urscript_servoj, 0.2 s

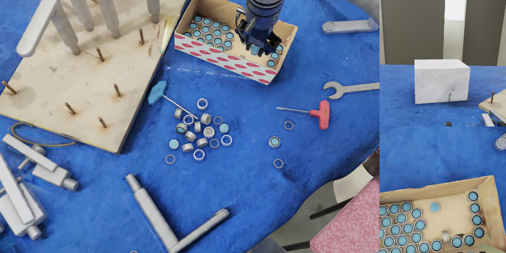R joints 67 63 -117 -58 -106 -105 279, 415 -362 115, 6 -20 -98, -98 -21 -1, 22. L joints -2 -111 39 120 109 78 -150, 425 333 203, 93 -25 -27, -25 -97 4, 63. Camera 216 35 742, 26 -26 -93, -71 -70 0
servoj([1.1739, 1.0999, -2.0382, -1.0093, -1.8493, -1.8331, 4.8656]) # right
rq_move(168) # right
servoj([-0.0380, -1.9445, 0.6819, 2.1023, 1.8957, 1.3656, -2.6199]) # left
rq_move(0) # left

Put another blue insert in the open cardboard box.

servoj([1.1710, 1.1066, -2.0721, -0.8991, -1.8939, -1.7684, 4.7258]) # right
rq_move(255) # right
